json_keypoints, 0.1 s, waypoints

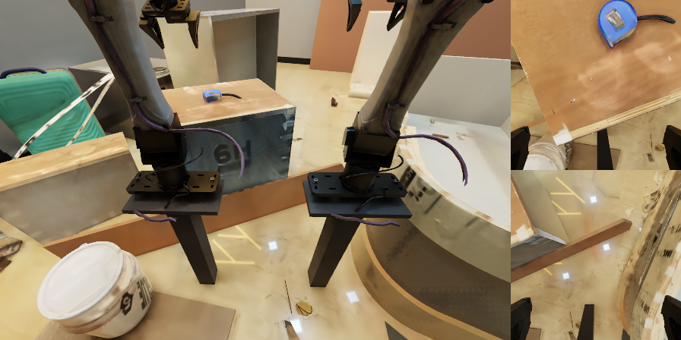R 274 -254 757, 44 -2 -90, -2 -100 1, 90. L 307 236 720, 34 0 -94, 2 -100 0, 90. Camera -329 4 802, 77 3 -64, 3 -100 -1
{"right": {"points": [220.5, -251.8, 864.6, 274.9, -199.0, 756.7, 272.3, -308.5, 757.4]}, "left": {"points": [265.9, 235.0, 832.7, 308.0, 180.8, 720.1, 306.0, 290.3, 719.9]}}

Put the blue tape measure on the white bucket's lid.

{"left": {"points": [354.9, 214.0, 802.3, 394.9, 164.4, 686.8, 367.6, 270.5, 683.8]}}
